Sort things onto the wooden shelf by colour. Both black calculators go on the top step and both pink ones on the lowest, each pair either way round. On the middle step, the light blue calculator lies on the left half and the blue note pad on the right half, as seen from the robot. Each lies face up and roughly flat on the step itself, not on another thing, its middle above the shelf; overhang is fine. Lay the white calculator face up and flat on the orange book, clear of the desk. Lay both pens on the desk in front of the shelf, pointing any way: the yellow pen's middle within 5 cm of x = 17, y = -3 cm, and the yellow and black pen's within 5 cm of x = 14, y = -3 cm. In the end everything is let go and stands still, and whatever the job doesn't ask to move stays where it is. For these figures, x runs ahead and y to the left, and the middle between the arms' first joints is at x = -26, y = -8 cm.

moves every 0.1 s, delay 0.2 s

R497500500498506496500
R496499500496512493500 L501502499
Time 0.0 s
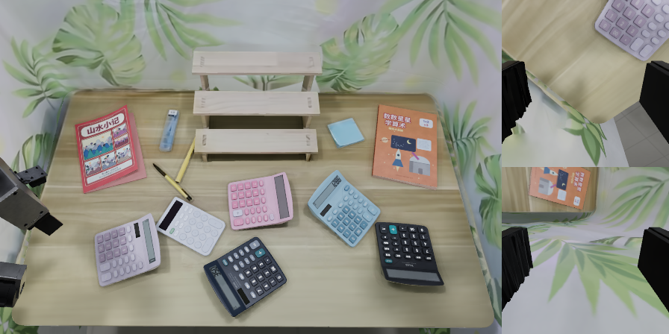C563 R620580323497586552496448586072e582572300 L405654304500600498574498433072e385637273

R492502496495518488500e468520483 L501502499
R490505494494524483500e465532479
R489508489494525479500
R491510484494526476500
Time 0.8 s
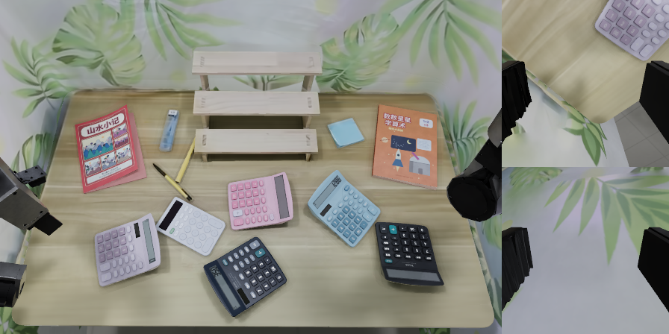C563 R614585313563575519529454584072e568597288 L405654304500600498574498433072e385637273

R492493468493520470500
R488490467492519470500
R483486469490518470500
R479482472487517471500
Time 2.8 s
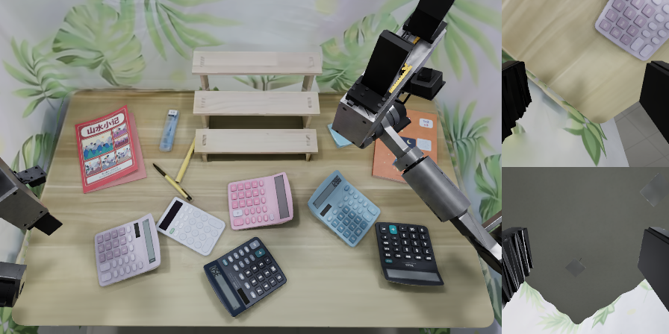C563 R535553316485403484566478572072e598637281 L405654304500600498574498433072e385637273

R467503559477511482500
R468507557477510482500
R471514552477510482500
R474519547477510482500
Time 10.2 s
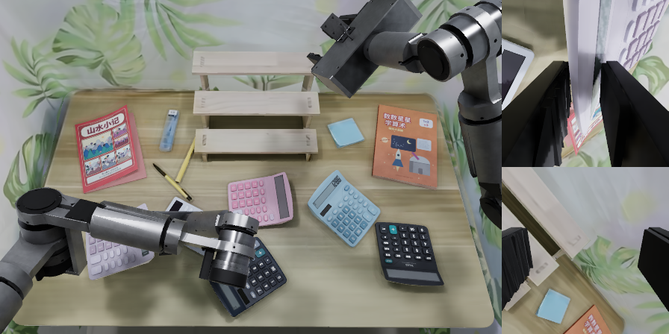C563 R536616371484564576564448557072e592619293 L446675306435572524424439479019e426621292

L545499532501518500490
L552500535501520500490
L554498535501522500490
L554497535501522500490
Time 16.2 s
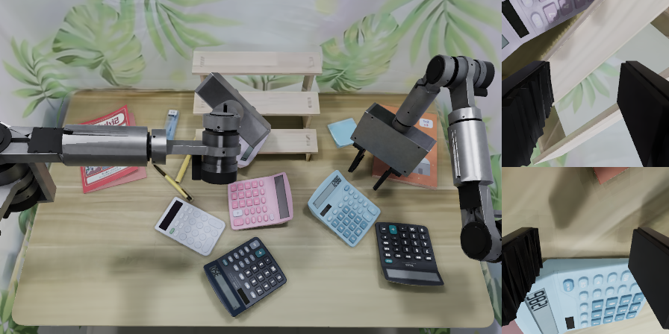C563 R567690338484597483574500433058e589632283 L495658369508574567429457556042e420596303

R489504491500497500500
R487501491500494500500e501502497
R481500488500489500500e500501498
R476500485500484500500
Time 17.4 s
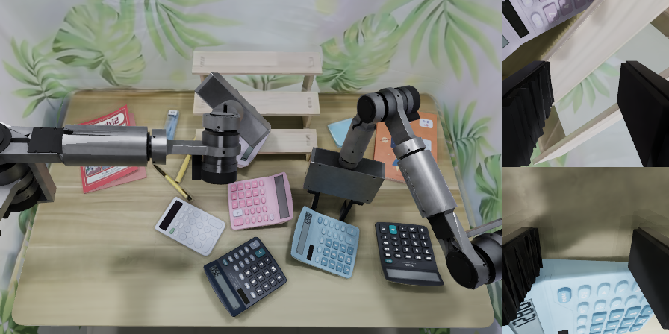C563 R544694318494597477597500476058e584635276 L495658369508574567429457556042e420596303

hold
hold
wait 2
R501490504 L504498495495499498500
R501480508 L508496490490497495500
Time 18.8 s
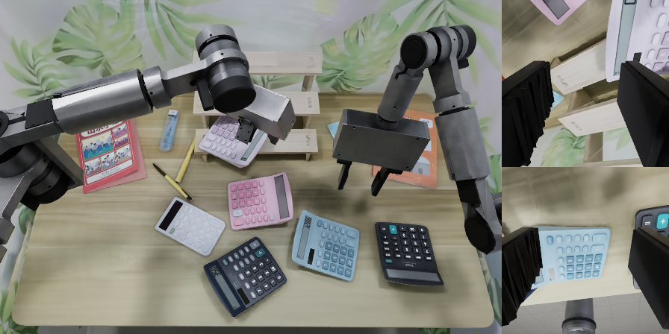C563 R557664322495597476598500479058e590627287 L509654344527595514416516552042e424593303

R508490501 L510524446474497488500e489541490
R501498501 L508533448477498490500e489547486
R500500500 L508539454481499492500
L508540464486499494500
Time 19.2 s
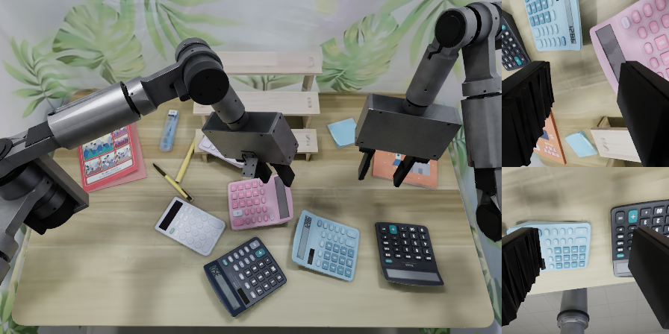C563 R563657322495597476598500479058e594625290 L514661320546586478420550534042e420605300

L508531476491499497500
L509523486496500499500
L506511494
L501503498
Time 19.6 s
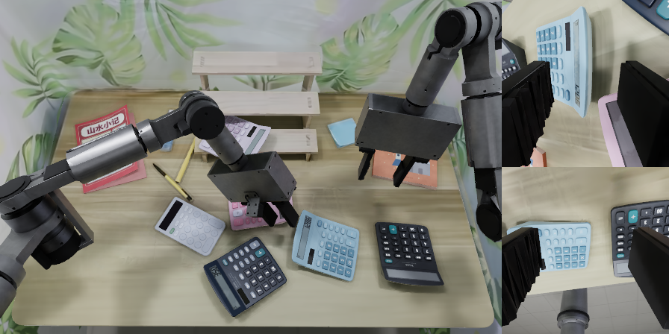C563 R563657322495597476598500479058e594625290 L518676306552577464424562522042e419618295

hold
hold
L504510494500499501500
L510519489
L513524488
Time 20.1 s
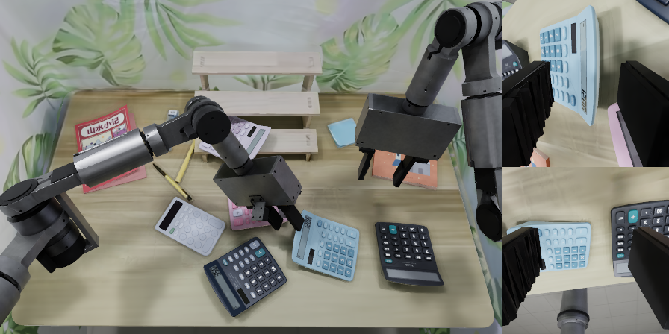C563 R563657322495597476598500479058e594625290 L520678305553577464425562522042e422620294

L517526488
L513520492
L509513494
L505506497499500500460
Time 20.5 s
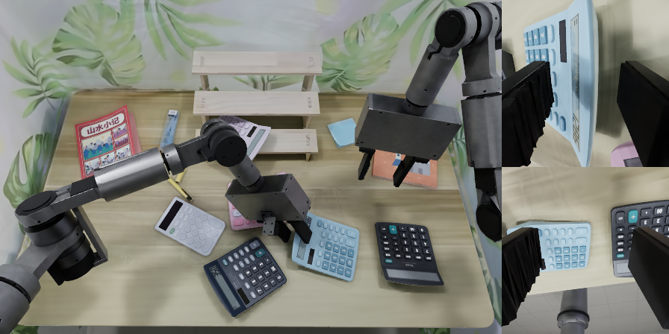C563 R563657322495597476598500479058e594625290 L526687301553577464424562521042e426624292

L501501499500500500460
L500500500500500500482
L499501500500500501482
L500501500500500500482
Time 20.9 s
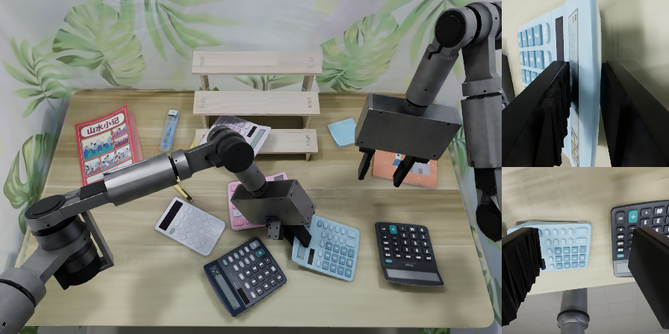C563 R563657322495597476598500479058e594625290 L528690300553577464424562521019e428625291

hold
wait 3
L500491500
L500481500
L500471500
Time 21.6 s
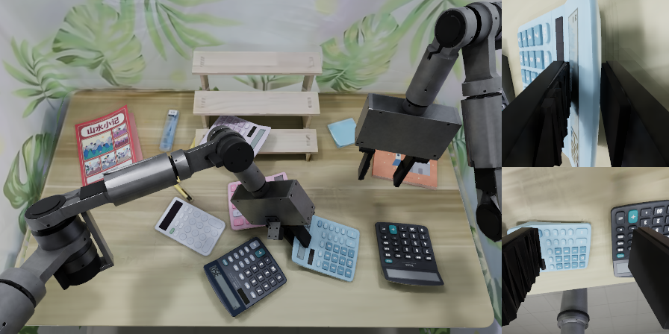C563 R563657322495597476598500479058e594625290 L528689300552577463424562521019e428624291

L500464501
L495465509501496500490
L489468516501492500490
L476472529500486499490
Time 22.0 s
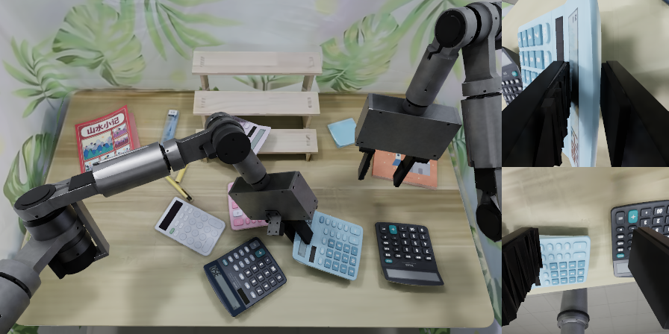C563 R563657322495597476598500479058e594625290 L527678300552577464424561520019e424620293

L467474539500480499490
L462478545501477500490e457500496
L459482546501476500490e459502493
L458485546500475500490
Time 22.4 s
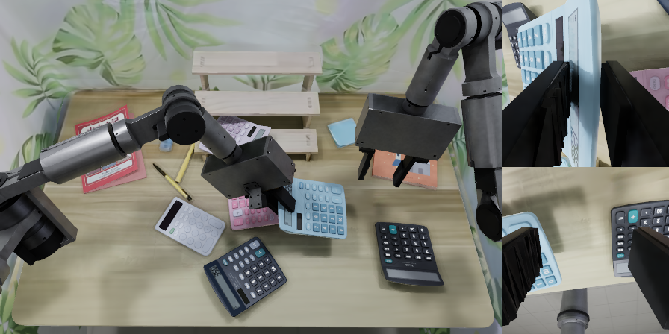C563 R563657322495597476598500479058e594625290 L516665313560577478421561501019e410617295

L457488547500475500490
L457489547500475500490
L457490546500475500490
L464494541501479500490
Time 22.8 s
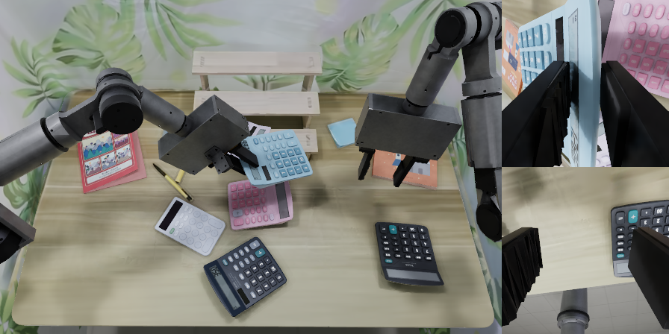C563 R563657322495597476598500479058e594625290 L498659334563577502426561471019e394616292

L470497536500483500490
L481501528500490500490
L491503522500495500490e506504501
L497502511e506504501
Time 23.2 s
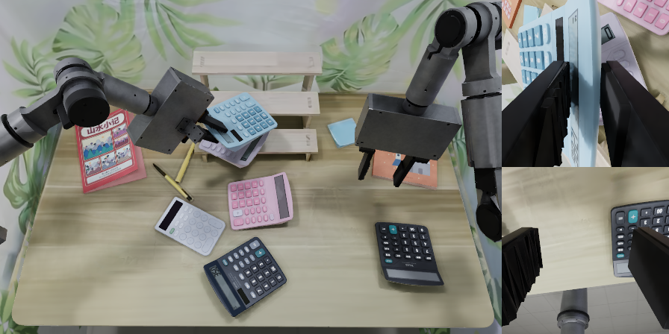C563 R563657322495597476598500479058e594625290 L483657350560577521438561450019e386614289

L501500502
hold
hold
hold
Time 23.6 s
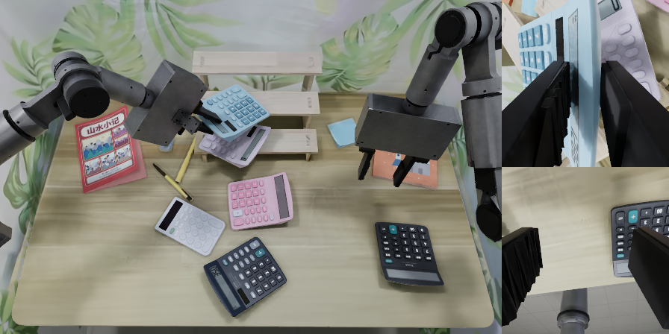C563 R563657322495597476598500479058e594625290 L481658355559578523440561448019e387615290

L500503510501501500490
L500506520
L501508523
L501509524
L501507519
L501504513
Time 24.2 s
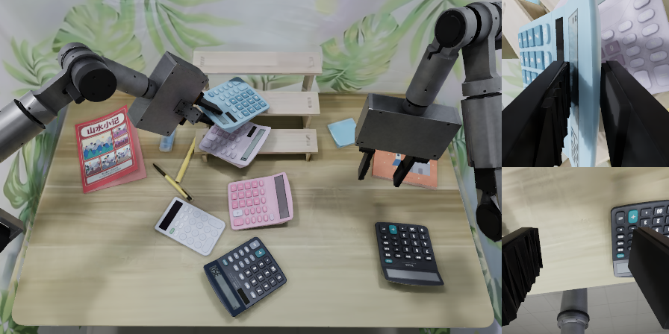C563 R563657322495597476598500479058e594625290 L481660363559577523440562449019e391614292

L501502506500501500524
L501500501500501500524
L500499500500500500510
hold
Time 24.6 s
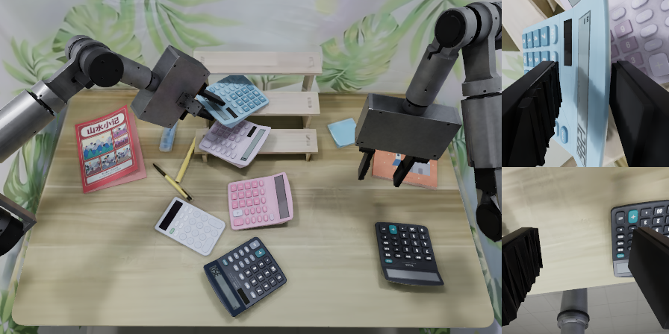C563 R563657322495597476598500479058e594625290 L481662368560577523440562449037e395614294

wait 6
R499504511503505499500 L494491496
R499507521506509499500 L488482493
R498512534509515499485 L481473490
R497516545512521499485 L477467488
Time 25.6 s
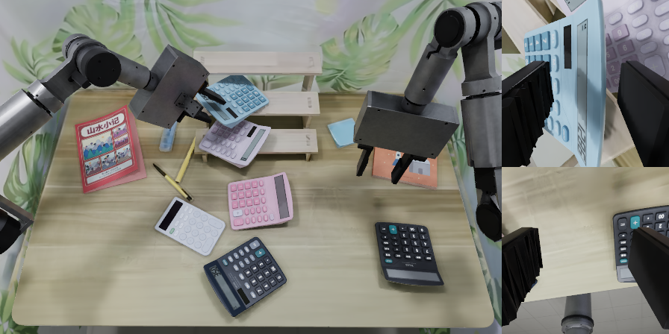C563 R562658326494598480597500474058e593625290 L480660367559577523439562450042e393613293

R497518551513523500483 L489474492
R497520555514525502485 L503481496
R497521555513526504482 L523485497
R497521555513525505485 L537488500
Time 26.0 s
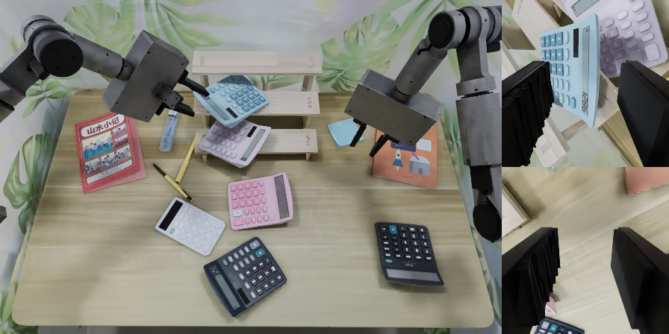C563 R561665348491600503583509445033e592624290 L473648363559577523439562450042e387609292

R496521555513524507485e500502499 L534490500
R496521555513524508488e500501500 L527492499
R498521549512522509500 L514496499
R497521544511519510500 L503498500
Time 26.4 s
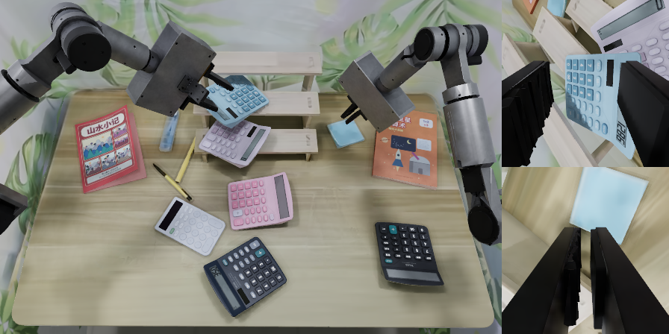C563 R558674374488595528554530421005e590625289 L487643362560577523439562450042e394607296

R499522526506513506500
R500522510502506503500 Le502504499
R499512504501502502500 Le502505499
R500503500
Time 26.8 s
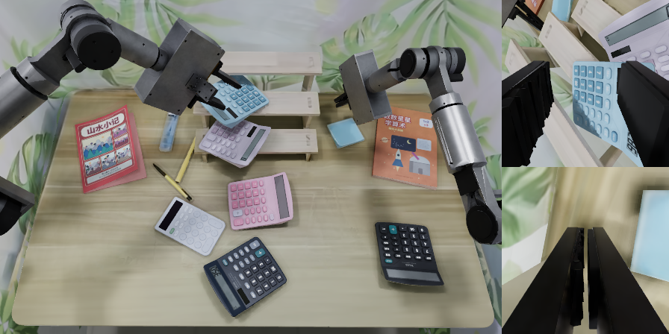C563 R558683390486589544529546416003e590625289 L489642362560577523439562450042e397606297

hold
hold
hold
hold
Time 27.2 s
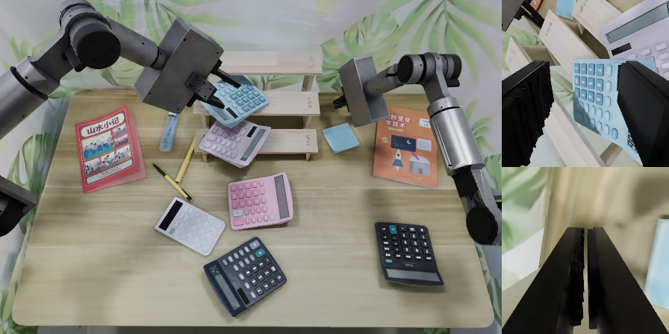C563 R558685390486589544528546416003e590626288 L489642362560577523439562450042e397607297

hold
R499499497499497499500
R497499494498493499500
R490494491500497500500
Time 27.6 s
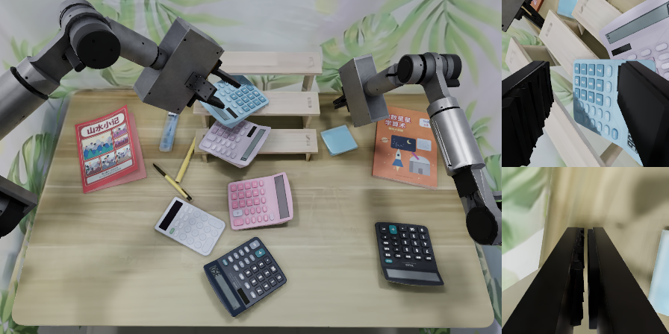C563 R558685390486589544529546416003e590626288 L489642362560577523439562450042e397607297

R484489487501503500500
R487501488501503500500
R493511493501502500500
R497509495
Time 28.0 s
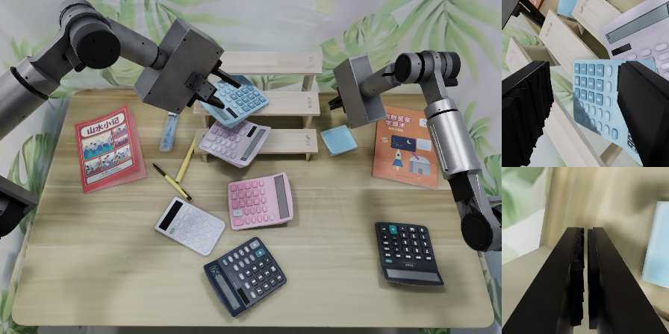C563 R553682386485588544530547417003e588627286 L489642362560577523439562450042e397607297

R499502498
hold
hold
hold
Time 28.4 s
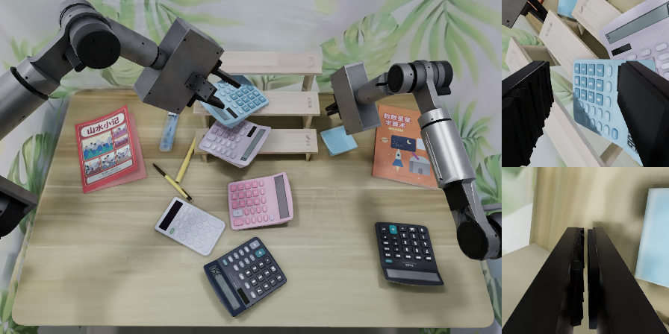C563 R553685384486589544529547416003e587629284 L489642362560577523439562450042e397607297

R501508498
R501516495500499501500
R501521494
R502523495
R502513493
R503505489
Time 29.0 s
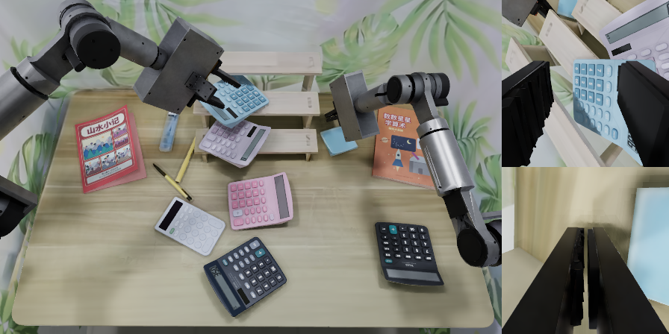C563 R553691383485588545528547417003e588632282 L489642362560577523439562450042e397607297

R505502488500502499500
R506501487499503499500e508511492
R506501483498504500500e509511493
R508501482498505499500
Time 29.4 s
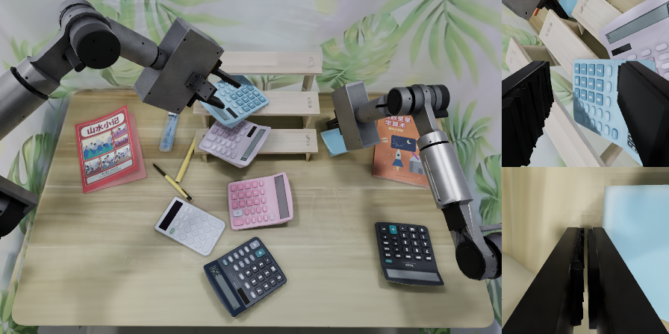C563 R554694378486589544527546416003e589637278 L489642362560577523439562450042e397607297

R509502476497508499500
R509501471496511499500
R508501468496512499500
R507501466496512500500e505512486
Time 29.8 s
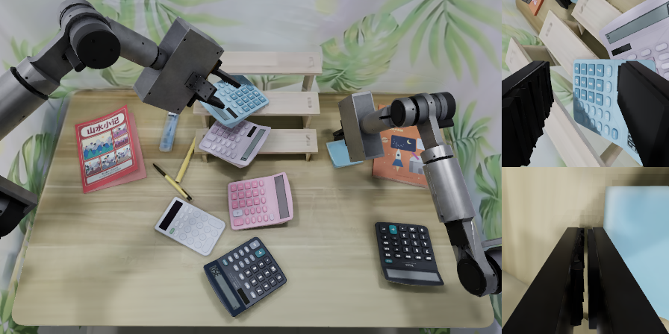C563 R558694369492590542518543411003e591642273 L489642362560577523439562450042e397607297

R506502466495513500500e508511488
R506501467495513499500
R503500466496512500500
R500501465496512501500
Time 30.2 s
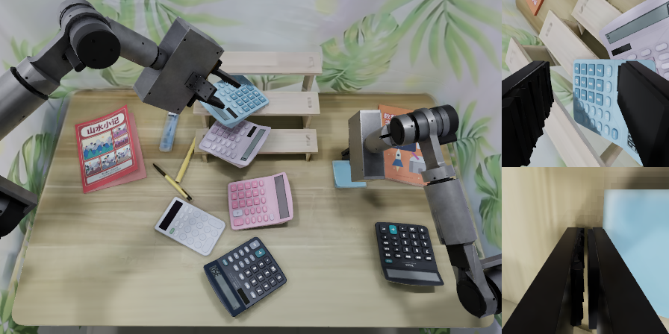C563 R562694354500593536500536407003e591646266 L489642362560577523439562450042e397607297

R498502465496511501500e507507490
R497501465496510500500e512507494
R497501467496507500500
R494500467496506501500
